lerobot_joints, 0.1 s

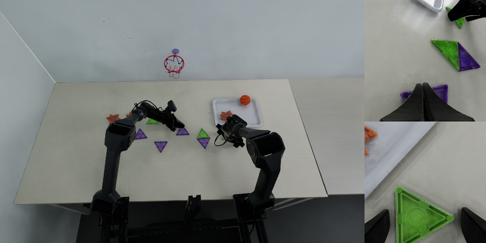R joints 12 111 -53 -32 32 87, 340 -258 13, 22 -21 -95, -70 -71 -1, 76. L joints -17 140 -96 -68 64 90, 413 -5 25, -10 -82 -56, -87 -20 45, 0. Camera -126 21 1024, 49 -3 -87, -2 -100 2
{"right_j1.pos": 11.9, "right_j2.pos": 111.1, "right_j3.pos": -53.1, "right_j4.pos": -31.7, "right_j5.pos": 31.8, "right_j6.pos": 86.7, "right_grip.pos": 77, "left_j1.pos": -17.0, "left_j2.pos": 139.8, "left_j3.pos": -96.1, "left_j4.pos": -67.9, "left_j5.pos": 63.9, "left_j6.pos": 89.6, "left_grip.pos": 0}

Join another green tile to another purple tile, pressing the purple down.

{"right_j1.pos": 11.8, "right_j2.pos": 111.4, "right_j3.pos": -53.0, "right_j4.pos": -32.0, "right_j5.pos": 31.6, "right_j6.pos": 87.0, "right_grip.pos": 49, "left_j1.pos": -17.0, "left_j2.pos": 139.8, "left_j3.pos": -96.1, "left_j4.pos": -67.9, "left_j5.pos": 63.9, "left_j6.pos": 89.6, "left_grip.pos": 0}
